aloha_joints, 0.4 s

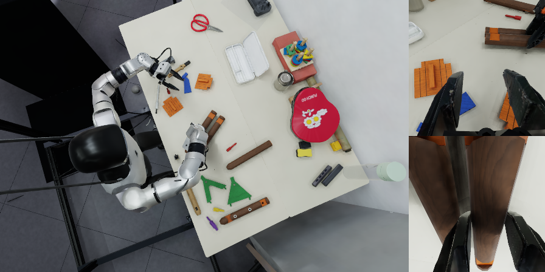R joints -99 -15 101 29 -41 -44 31, 303 41 27, 19 15 -97, -57 82 2, 30. L joints 1 64 16 6 -42 12 -64, 288 252 122, 60 -71 -37, -76 -65 0, 42. Camera 240 -160 1040, 7 17 -98, 93 -37 0
[0.024, 1.114, 0.279, 0.107, -0.742, 0.210, -1.115, 0.50, -1.726, -0.269, 1.761, 0.514, -0.717, -0.759, 0.545, 0.36]

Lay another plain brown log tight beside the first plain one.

[0.024, 1.114, 0.279, 0.107, -0.742, 0.210, -1.115, 0.52, -1.695, -0.246, 1.776, 0.541, -0.748, -0.737, 0.523, 0.20]
